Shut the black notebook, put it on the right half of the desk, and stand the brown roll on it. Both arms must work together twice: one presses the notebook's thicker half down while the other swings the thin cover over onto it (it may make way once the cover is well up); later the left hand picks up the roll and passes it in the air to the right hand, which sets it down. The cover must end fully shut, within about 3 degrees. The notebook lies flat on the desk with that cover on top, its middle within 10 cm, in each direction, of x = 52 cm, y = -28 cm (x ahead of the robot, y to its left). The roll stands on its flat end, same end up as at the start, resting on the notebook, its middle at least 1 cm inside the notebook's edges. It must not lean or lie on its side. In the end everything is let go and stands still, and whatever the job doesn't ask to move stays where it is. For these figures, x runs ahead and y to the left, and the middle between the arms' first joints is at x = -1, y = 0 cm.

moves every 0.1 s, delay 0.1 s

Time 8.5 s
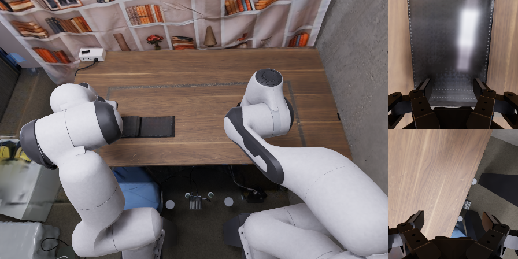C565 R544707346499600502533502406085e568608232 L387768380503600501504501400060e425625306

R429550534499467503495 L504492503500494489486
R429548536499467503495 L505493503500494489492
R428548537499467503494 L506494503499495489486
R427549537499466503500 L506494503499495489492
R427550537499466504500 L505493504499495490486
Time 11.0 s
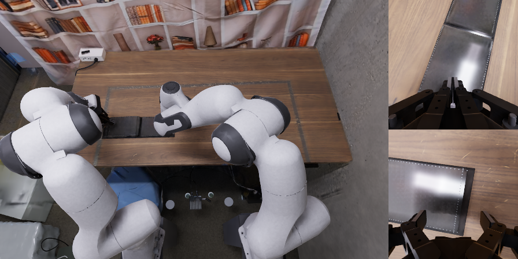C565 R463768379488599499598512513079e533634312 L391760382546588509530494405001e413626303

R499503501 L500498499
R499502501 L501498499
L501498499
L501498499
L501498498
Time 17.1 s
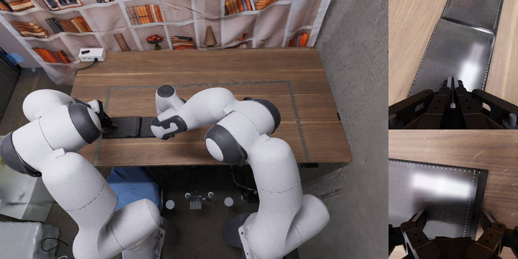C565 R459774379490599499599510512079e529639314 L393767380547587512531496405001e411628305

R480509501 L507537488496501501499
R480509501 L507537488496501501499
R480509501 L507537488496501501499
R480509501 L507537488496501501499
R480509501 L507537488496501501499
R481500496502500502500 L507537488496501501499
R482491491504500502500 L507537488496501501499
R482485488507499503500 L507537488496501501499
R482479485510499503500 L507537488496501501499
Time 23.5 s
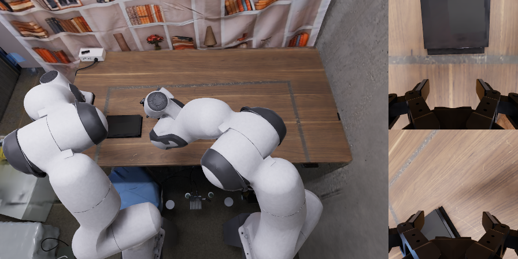C565 R445743387477590537574541447085e525626297 L366754384504600499499499400068e417624303

R584485487487514515500 L505536494501499503500
R572487487489512513500 L501524495
R560489488492510510500 L500516497502498501500
R537492488495506506500 L501507499503498501500
R518495487498503503500 L501501500503498500500
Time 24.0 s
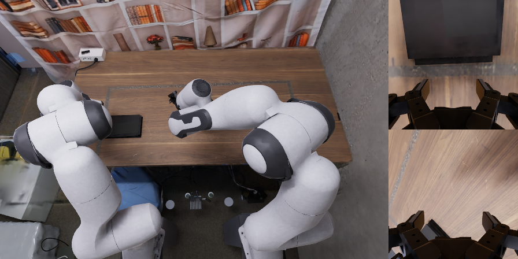C565 R475739387465590526554542427085e549618299 L368769382500600497499497400068e417630310

R505497487 L502499500503498500500
R500497487 L502498500503498500500
R501496490 L502498500503498500500
R504496492 L502498500503498500500
R505496493 L503498498
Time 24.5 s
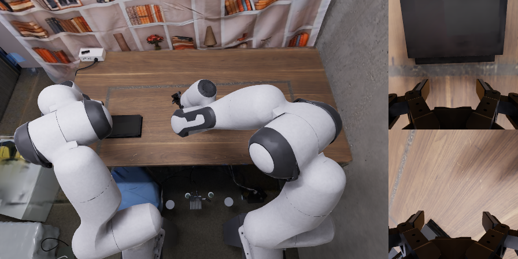C565 R476739386463590525552542426085e552617299 L368770383500600498499498400068e416631310

R505497495 L503499496
R503498497 L502498495
L502497496
L502495497
R499501501 L502495499
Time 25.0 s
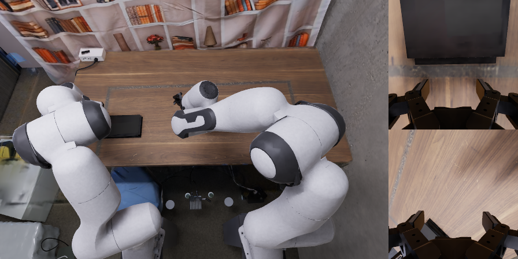C565 R478738384464590526552542426085e552615296 L368771382500600500500500400068e416631310

R498501501 L502496500
R498501501 L501498500
R498501501
R499501501
R499501502
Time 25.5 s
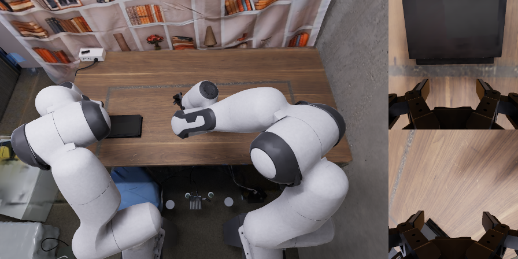C565 R478738384464590526552542426085e552615296 L369769382500600501500501400068e416629309

R499501502
R499501502
R499501502
R499501502
R499501502
R499501502
R499501502
R499501502
R513502502497502503500 L507502500
R527503503495505505500 L514502499
R549505503491508509500 L522502498499499500500
R567508501488511511500 L529501498
R577509499487512512500 L538499498
R580509498486512513500 L545496498500499501500
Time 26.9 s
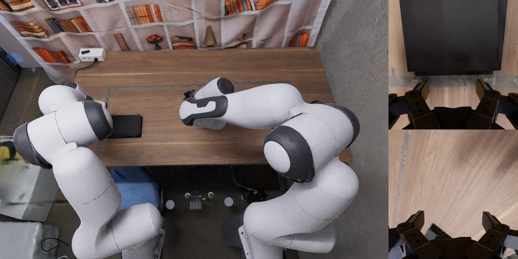C565 R491738387458588523540541418085e561615297 L374771382501600499501499400068e418629309

R576509496486512514500 L552494497
R572508495486512514500 L558492496
R570508495486513515500 L561492496
R568508495486513515500 L561492495
R567507496486513515500 L560493495
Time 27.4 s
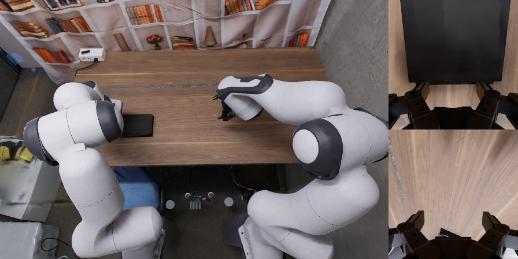C565 R523741389447583517518531406085e576614295 L393771383501600498502498400068e425627309

R568506499486513516500 L559494495502500501500
R569505502486513517500 L558494495
R570505503486513517500 L558494495
R570506504486513517500 L558494495
R570507504485514517500 L558494496
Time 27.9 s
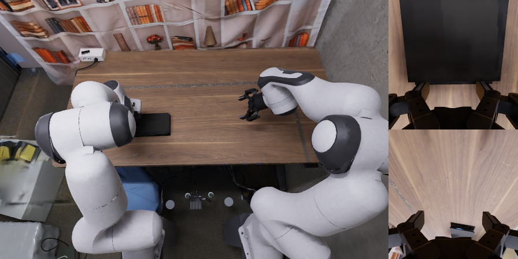C565 R551742390435575515496517401085e588617294 L416771384502600498503498400068e434624308

R558507503486511514500 L557494496
R546507502488508511500 L557494497
R525506500490504507500 L556494497
R509504499492501504500 L556494497
R500502497494498501500 L556494497
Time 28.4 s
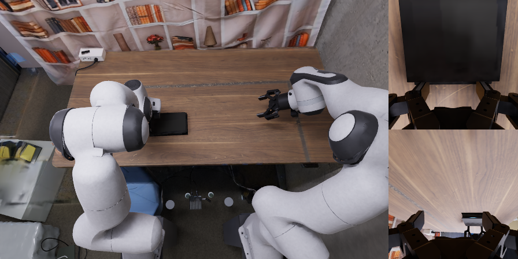C565 R571744393427566518480505402085e599623295 L439771384502600498503498400068e442624307

R498501495495498500500 L556494497
R498500494495498500500 L556495498
R499500494495498500500 L557496500
R499500495496498499500 L557498502
R500501498497499499500 L557500504
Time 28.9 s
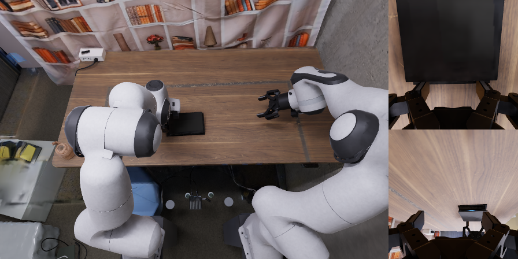C565 R571744392426566515481501402085e600623296 L461770383502600498503498400068e450624306

L557503505502500502500
L557506506
L558508506
R502501499 L559508506
R502501499 L559507507
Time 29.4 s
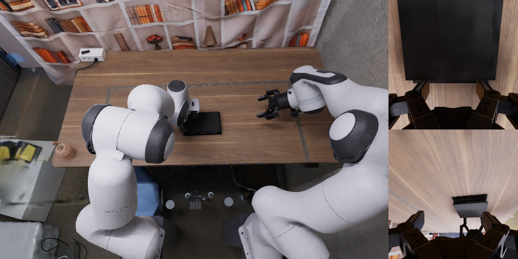C565 R571744392426566513482499402085e600623296 L483770383502600500504500400068e459625305

L559505507
L559505508
L559504508
L559504508
L559504508
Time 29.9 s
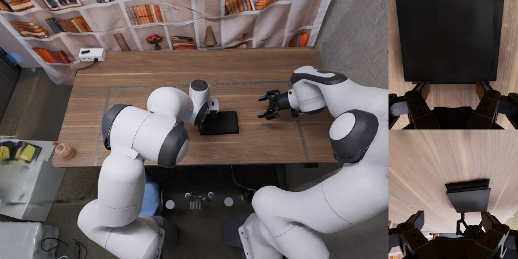C565 R571744392427566513481499402085e600624296 L505770383502600499504499400068e467629306

L560504508
L560504508
L561504509
L561503509
L550502509
